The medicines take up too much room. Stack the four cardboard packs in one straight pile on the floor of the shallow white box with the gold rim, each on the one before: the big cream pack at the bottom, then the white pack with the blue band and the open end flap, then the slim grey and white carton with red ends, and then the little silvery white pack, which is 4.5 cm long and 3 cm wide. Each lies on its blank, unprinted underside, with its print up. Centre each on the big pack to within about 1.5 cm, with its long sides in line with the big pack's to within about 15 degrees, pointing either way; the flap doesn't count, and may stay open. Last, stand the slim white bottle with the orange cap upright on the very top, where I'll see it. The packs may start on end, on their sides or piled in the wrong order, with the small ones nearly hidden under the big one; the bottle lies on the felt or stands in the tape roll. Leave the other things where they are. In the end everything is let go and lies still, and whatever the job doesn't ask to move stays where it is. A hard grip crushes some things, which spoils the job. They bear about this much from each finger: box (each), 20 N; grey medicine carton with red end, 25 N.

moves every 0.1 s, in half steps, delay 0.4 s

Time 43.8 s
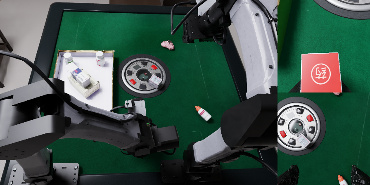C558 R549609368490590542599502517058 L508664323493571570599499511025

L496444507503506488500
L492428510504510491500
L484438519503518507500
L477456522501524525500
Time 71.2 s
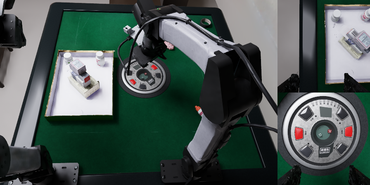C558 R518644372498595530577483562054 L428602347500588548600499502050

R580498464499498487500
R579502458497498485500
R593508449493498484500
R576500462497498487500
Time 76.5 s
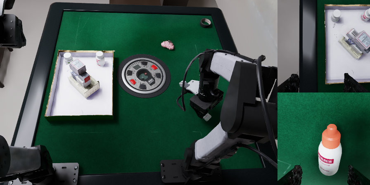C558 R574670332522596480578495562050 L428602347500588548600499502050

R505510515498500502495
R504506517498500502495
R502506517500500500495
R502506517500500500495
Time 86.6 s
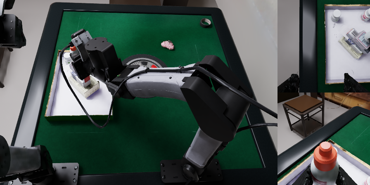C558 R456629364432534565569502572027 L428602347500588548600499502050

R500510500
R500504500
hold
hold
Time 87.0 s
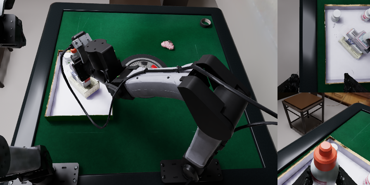C558 R456632364432536564569502572027 L428602347500588548600499502050

hold
R500504498
R500508498
R500510498
R500514498497500495500
R500512498
R500510498
R500508498
R500508498
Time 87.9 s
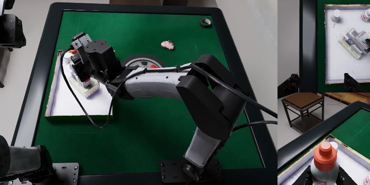C558 R456633364433537564569502572027 L428602347500588548600499502050

R500506498498498498514
R500504498498500500511
R500502500500500500506
hold
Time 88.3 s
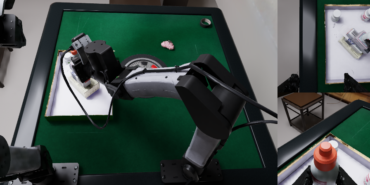C558 R456634364433537564569502572027 L428602347500588548600499502050

hold
hold
hold
hold
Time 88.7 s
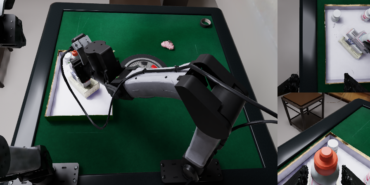C558 R456634364433538564569502572038 L428602347500588548600499502050

hold
hold
R500500500500500500515
R500500500500500500515
R500500500500500500508
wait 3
R508486492502500502500
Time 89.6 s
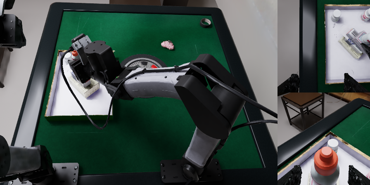C558 R456634364433538564569502572053 L428602347500588548600499502050

R516472483503498505500
R529450472506498510500
R537418463511498515500
R540388458516498522500
R541380456517498524500
R542394456518498522500
R544404457516498520500
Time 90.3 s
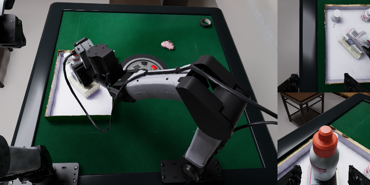C558 R459636362434540563569502572053 L428602347500588548600499502050

R533430470511498515500
R520448482510500512500
R510470492505500507500
R508480493
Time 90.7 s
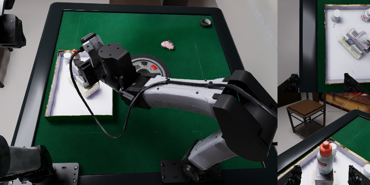C558 R465622355429529565568503573053 L428602347500588548600499502050

R505474495505500505500
R507474495505500505500
R507474495505500505500
R505478495503500505500
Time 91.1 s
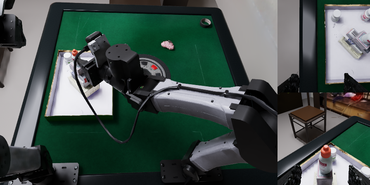C558 R467618353428525565568504573053 L428602347500588548600499502050

R503488497
hold
hold
hold
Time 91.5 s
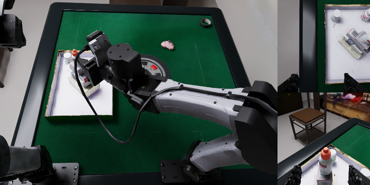C558 R468615352428523565568504574053 L428602347500588548600499502050

hold
hold
hold
hold
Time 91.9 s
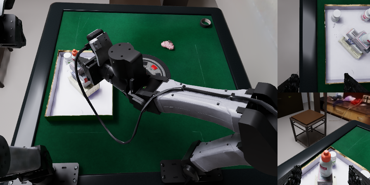C558 R468614352427522565568504574053 L428602347500588548600499502050

hold
hold
hold
hold
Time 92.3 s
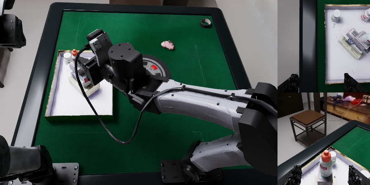C558 R468614352427522565568504574053 L428602347500588548600499502050

hold
hold
hold
hold
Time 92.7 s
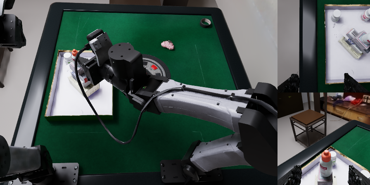C558 R468614352427522565567504574053 L428602347500588548600499502050

done
